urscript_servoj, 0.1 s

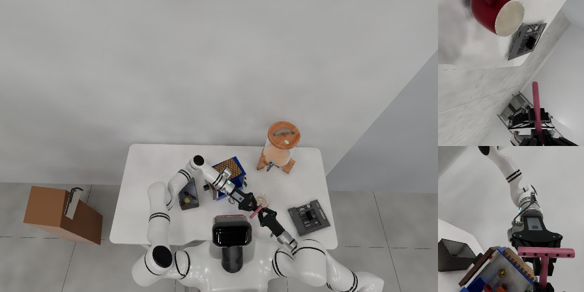R joints -24 79 -154 -94 28 -56 -50, 243 -145 248, 82 58 -3, 46 -62 64, 9. L joints -69 -106 126 40 -134 -83 -35, 236 -124 273, -50 -78 -38, 47 -61 64, 9. Camera -93 44 1396, 50 -1 -87, -3 -100 0
servoj([-0.4240, 1.3723, -2.6844, -1.6322, 0.4868, -0.9774, -0.8721]) # right
rq_move(219) # right
servoj([-1.2096, -1.8415, 2.1994, 0.6929, -2.3370, -1.4435, -0.6173]) # left
rq_move(217) # left

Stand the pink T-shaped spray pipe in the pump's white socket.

rq_move(255) # right
servoj([-1.2137, -1.8377, 2.2009, 0.7018, -2.3339, -1.4399, -0.6301]) # left
rq_move(147) # left
